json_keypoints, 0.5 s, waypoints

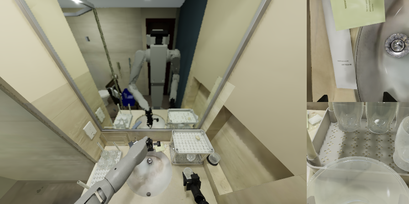R 346 -209 110, 91 9 -40, 10 -100 -1, 71. L 552 96 112, 26 -10 -96, -96 -9 -26, 48. Base. Camera 153 61 983, 79 1 -61, 0 -100 0
{"right": {"points": [237.0, -220.1, 158.5, 341.7, -163.8, 110.4, 350.6, -253.9, 109.4]}, "left": {"points": [519.8, 108.5, 227.0, 518.9, 93.2, 103.3, 584.2, 99.4, 120.6]}, "base": [0.0, 0.0, 0.000]}

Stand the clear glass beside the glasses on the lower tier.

{"right": {"points": [237.3, -220.2, 158.6, 342.6, -170.1, 110.5, 350.3, -247.6, 109.6]}, "left": {"points": [519.7, 108.5, 227.1, 518.6, 93.1, 103.3, 584.5, 99.4, 120.8]}, "base": [17.7, 1.0, 0.000]}
